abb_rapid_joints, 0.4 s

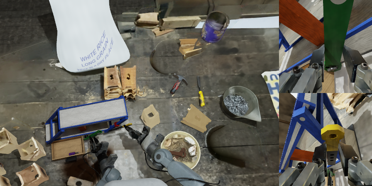R joints -57 63 -21 81 88 3 -7, 474 44 190, 70 65 -30, 9 -50 -86, 18. L joints 71 -81 0 -64 9 10 -52, 446 258 87, 84 45 -30, 13 -71 -69, 25. Camera 68 -4 1494, 43 -3 -90, -5 -100 1
T_ROB_R: MoveAbsJ [-56.7,63.5,-20.6,81.2,88.4,3.3,-7.4], vmax, fine, tool0;
T_ROB_R: g_MoveTo 17.9;
T_ROB_L: MoveAbsJ [70.5,-80.8,-0.4,-64.2,9.5,10.0,-52.1], vmax, fine, tool0;
T_ROB_L: g_MoveTo 25.2;

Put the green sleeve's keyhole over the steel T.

T_ROB_R: g_MoveTo 4.2;
T_ROB_L: MoveAbsJ [63.3,-85.3,5.6,-47.6,14.0,14.7,-63.1], vmax, fine, tool0;
T_ROB_L: g_MoveTo 11.8;
